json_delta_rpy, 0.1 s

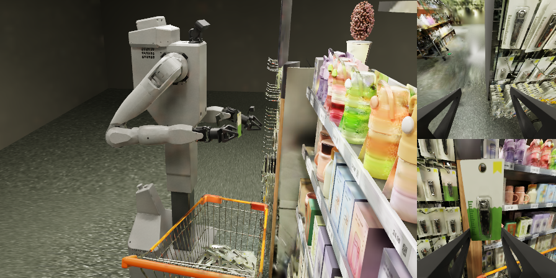R 382 -282 1166, 97 -19 16, -20 -98 0, 52. L 449 245 1037, 94 -1 -33, -1 -100 1, 89. Base. Camera 609 -1996 1764, -20 92 -34, 98 22 0

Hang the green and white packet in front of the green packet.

{"right": {"position": {"x": 1.3, "y": 0.9, "z": 3.9}, "rotation": {"roll": -0.3, "pitch": -0.7, "yaw": 0.0}, "grip": 0.46}}
